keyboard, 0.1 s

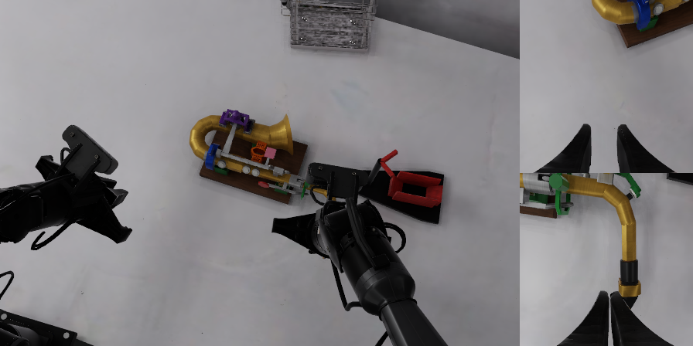R 96 810 198, -3 97 22, 99 7 -15, 0. L -215 764 251, 35 85 40, 75 0 -66, 18. Camera 899, 0 94 34, 100 0 0

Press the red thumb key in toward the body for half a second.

R> a11 r3 w6 i2 l1 L> x1
